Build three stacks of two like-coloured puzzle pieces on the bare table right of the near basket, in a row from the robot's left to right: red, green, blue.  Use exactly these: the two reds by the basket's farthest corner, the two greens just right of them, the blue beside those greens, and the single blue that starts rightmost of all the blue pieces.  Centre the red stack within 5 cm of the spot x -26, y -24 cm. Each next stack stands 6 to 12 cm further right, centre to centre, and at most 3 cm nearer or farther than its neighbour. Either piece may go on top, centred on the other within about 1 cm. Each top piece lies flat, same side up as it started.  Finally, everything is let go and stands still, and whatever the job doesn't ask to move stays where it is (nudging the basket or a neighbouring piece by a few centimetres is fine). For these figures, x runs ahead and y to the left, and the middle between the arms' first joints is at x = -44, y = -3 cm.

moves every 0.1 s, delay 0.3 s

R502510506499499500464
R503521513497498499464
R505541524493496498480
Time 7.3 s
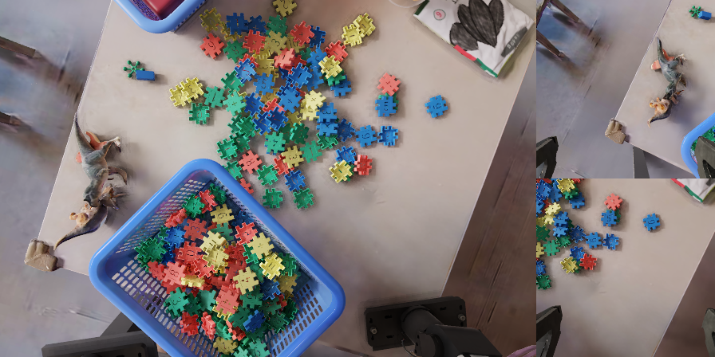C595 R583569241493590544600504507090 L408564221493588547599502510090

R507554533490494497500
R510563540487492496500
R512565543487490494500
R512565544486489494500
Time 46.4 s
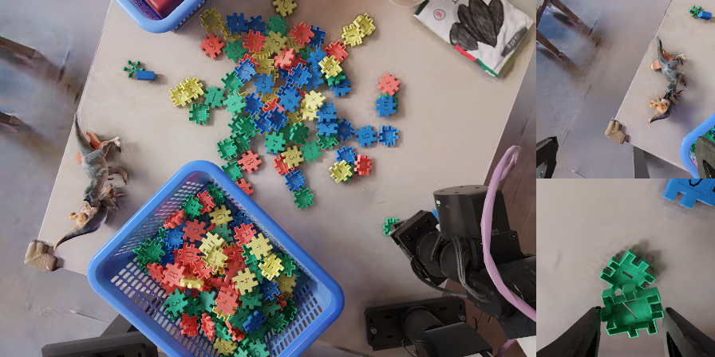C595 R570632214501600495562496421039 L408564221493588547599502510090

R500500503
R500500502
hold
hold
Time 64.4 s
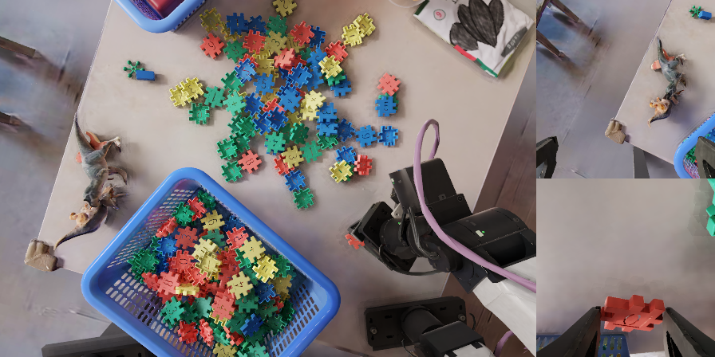C595 R550633213476594475571499430039 L408564221493588547599502510090

R502512500
R503510499
R503509498
R503509497497500498490
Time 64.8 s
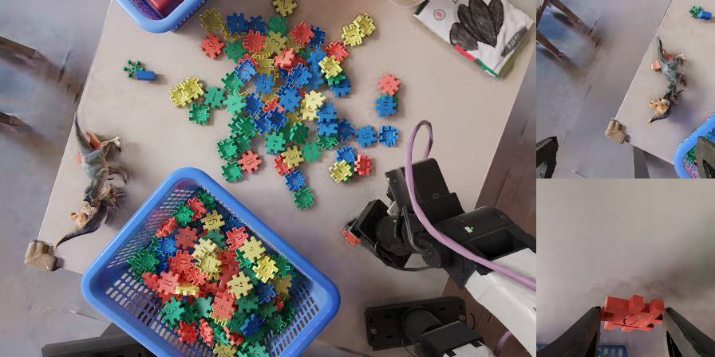C595 R550636214476594476572501430039 L408564221493588547599502510090

R503509497497500498490
R503508497
R502505498
R501502499
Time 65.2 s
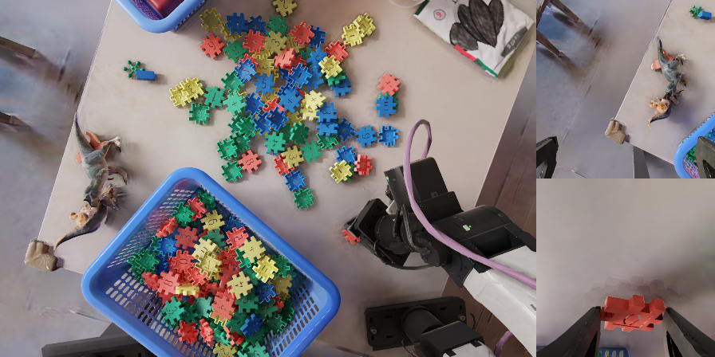C595 R550637214476594476572500430039 L408564221493588547599502510090

hold
hold
hold
R501500500500500500514
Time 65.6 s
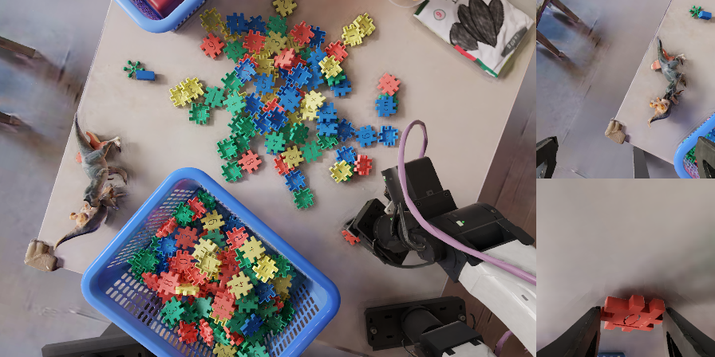C595 R550639214477594474572499430039 L408564221493588547599502510090

R500500500500500500508
R500500500500500500505
hold
hold
hold
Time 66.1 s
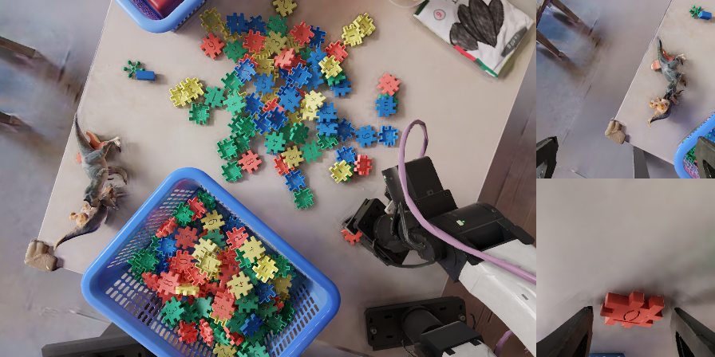C595 R551639214477594474572499430048 L408564221493588547599502510090

hold
R500496500
R500492500
R497476502501500499500
R495461503501501499500
R474457519505504496500
R454463531507506493500
R437479538507510489500
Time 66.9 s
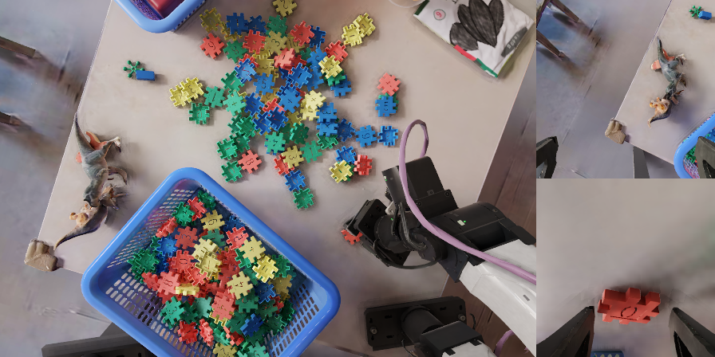C595 R551637214477594474572498430047 L408564221493588547599502510090

R434492543507514486500
R435500545508518485500
R436499548511519484500
R439499548511518486500
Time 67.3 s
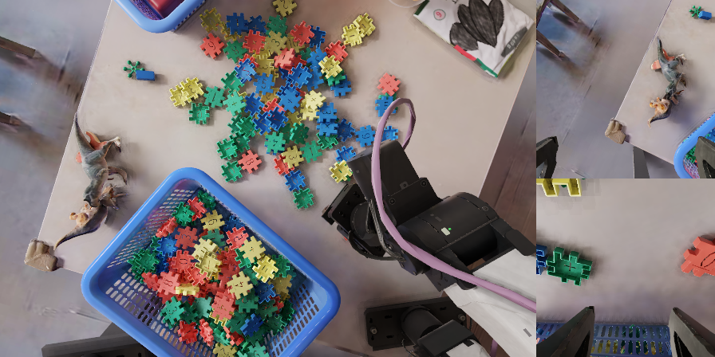C595 R534627225482597483572501430047 L408564221493588547599502510090

R442500546510516487500
R458505535506513490500
R472508524503509491500
R491506509500507493500
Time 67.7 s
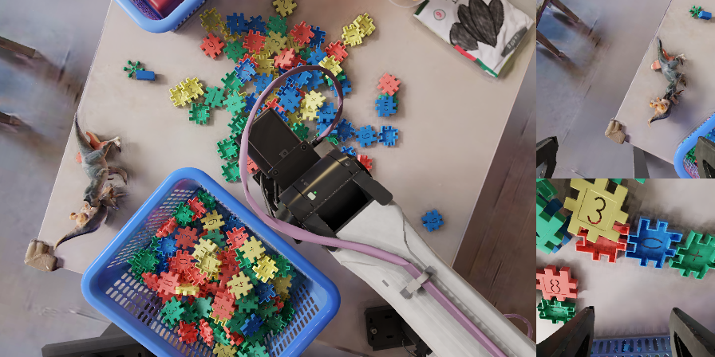C595 R510629241493600494563500422047 L408564221493588547599502510090

R500501502500504494500
R503497497500503496500
R502496498501502497500
R499496499
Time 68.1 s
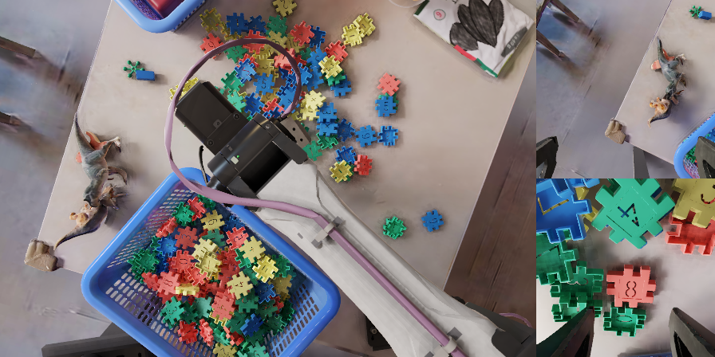C595 R500632249499600498557499417047 L408564221493588547599502510090

R499496499
R498496500
R499497501
hold
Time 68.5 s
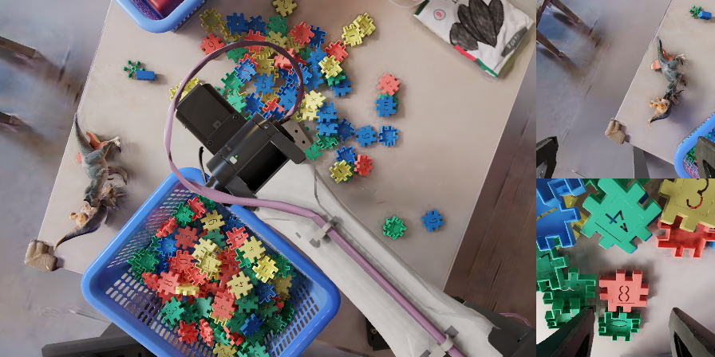C595 R501632249501600498556498417047 L408564221493588547599502510090

hold
hold
hold
hold
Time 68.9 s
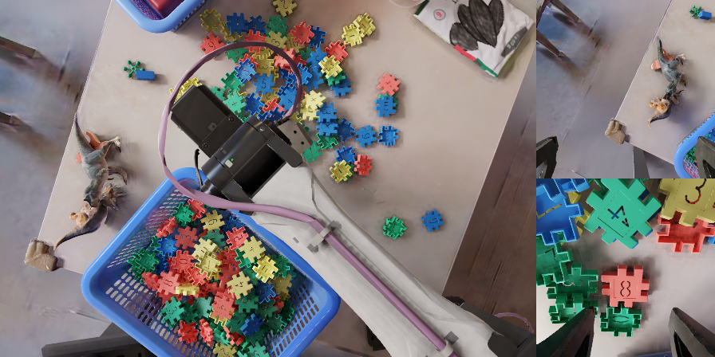C595 R500631249501600499555499417047 L408564221493588547599502510090

R499506499499500500460
R499511499499500500460
R499516499499500500472
R499519498500500501494
R499520498
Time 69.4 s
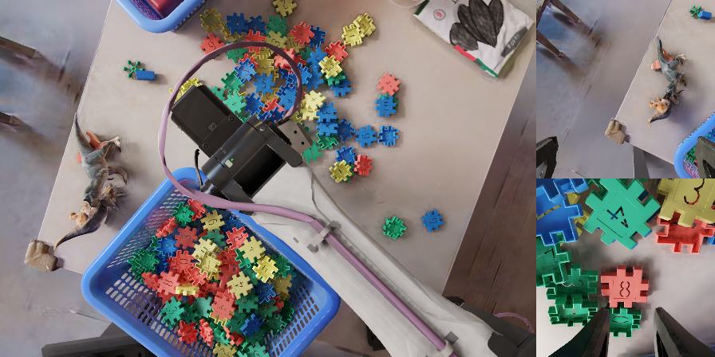C595 R500631249502600499555498416016 L408564221493588547599502510090

R499519498
R496514500
R497514500
R501512497
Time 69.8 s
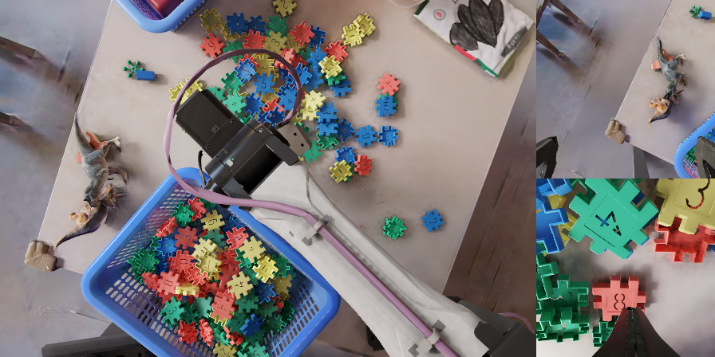C595 R501636248502600499555498416000 L408564221493588547599502510090

R505511493
R508508491
R508503491
R509502490
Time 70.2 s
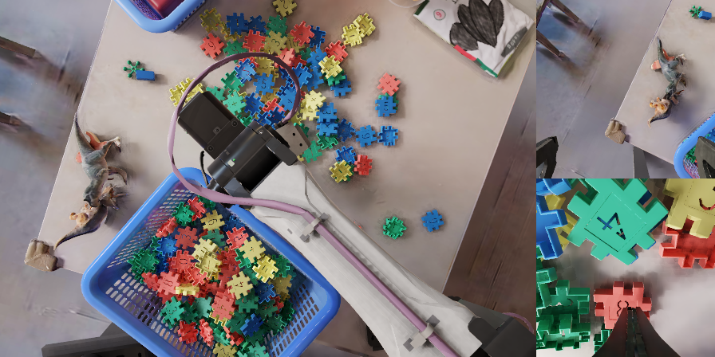C595 R501638248502600499555498416000 L408564221493588547599502510090

R510502490
R508498492
R506494493
R502492497
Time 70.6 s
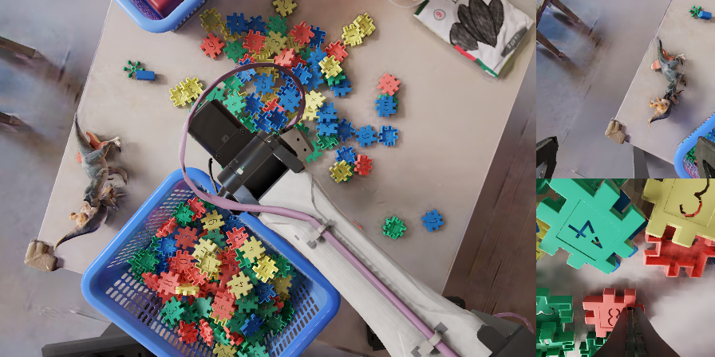C595 R502639247501600500555500416000 L408564221493588547599502510090

R499490500
R498491500
R498493501
R501500498
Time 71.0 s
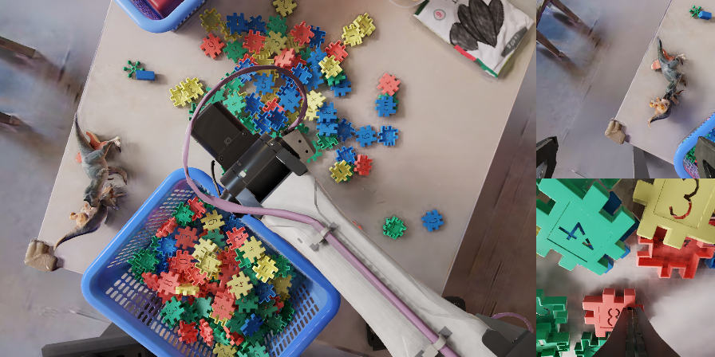C595 R503638246501600500555499416000 L408564221493588547599502510090

R501501497
R501501498
R500501498
hold
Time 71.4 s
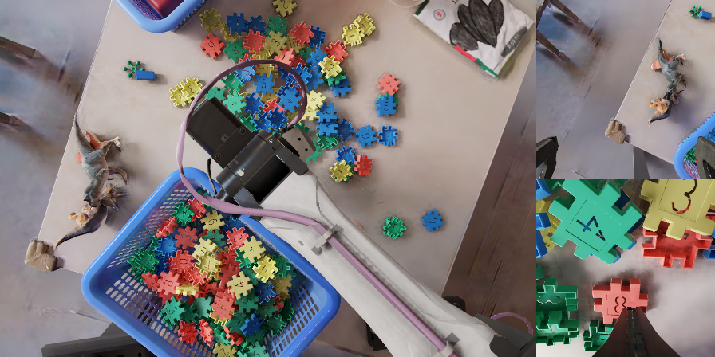C595 R502636247501600500555500416000 L408564221493588547599502510090

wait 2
R496502502499501500540
R493502504499501500540
R493503504499501500534
R496502501499501500509
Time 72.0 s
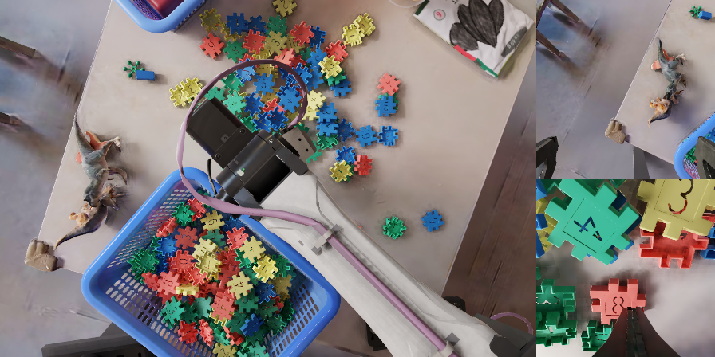C595 R503636247501600500555499416007 L408564221493588547599502510090

R499501498499501500505
hold
hold
hold
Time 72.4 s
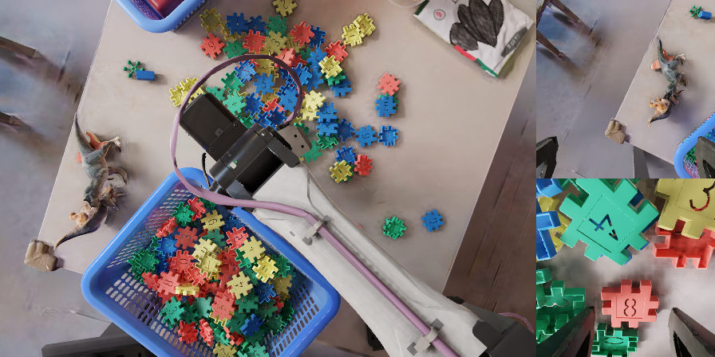C595 R501637248502600499554499416047 L408564221493588547599502510090

hold
hold
hold
hold
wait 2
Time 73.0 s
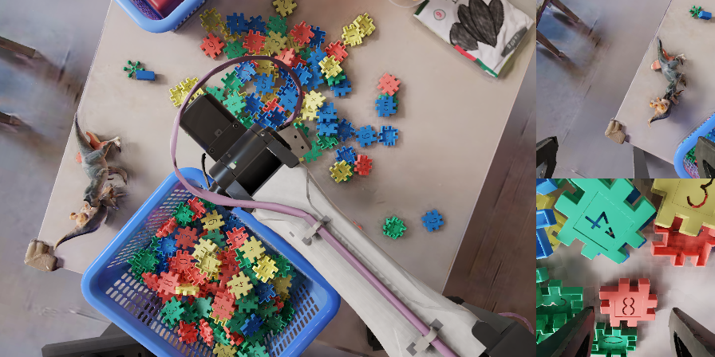C595 R501637248501600499554498416047 L408564221493588547599502510090

R500504500
R500507500
R500509500
R500511500
R500509500
R500508500
R500506501
R500505501
R500505500
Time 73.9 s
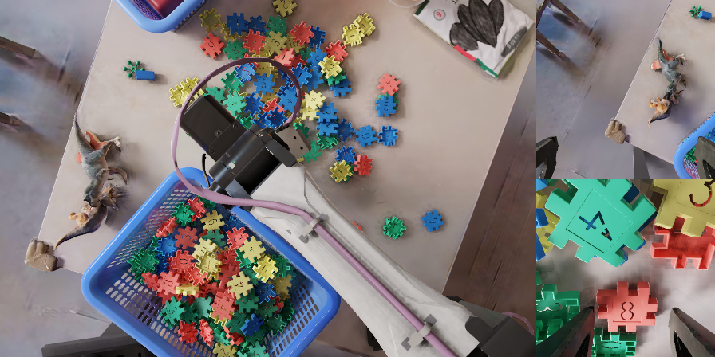C595 R501638247502600498554498416047 L408564221493588547599502510090

R500505500
R500505500
R500503500
hold
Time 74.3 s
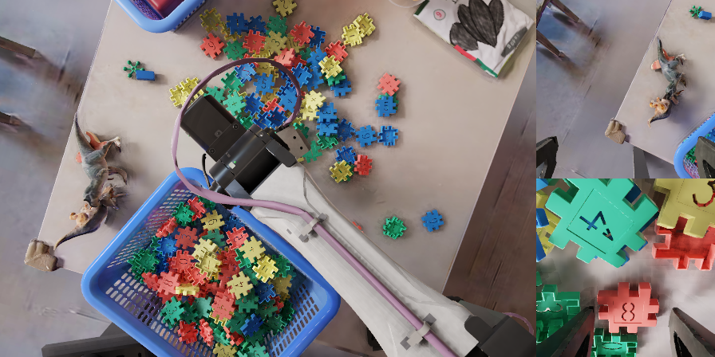C595 R501639248501600498554498416047 L408564221493588547599502510090

hold
hold
hold
hold
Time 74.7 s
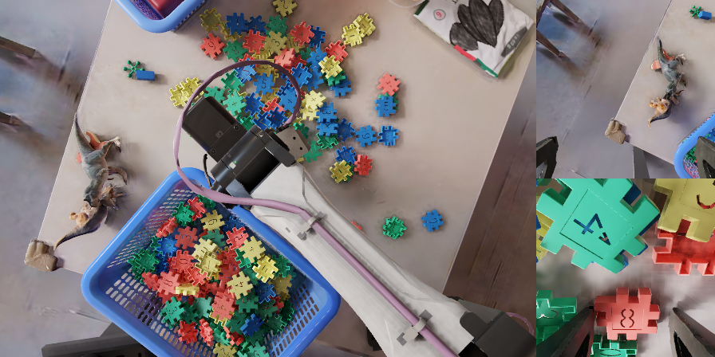C595 R501640247501600498554498416047 L408564221493588547599502510090

R501500500500500500483
R501499500500500500483
R500499500500500500490
R500499500500500500493
R500499500500500500493
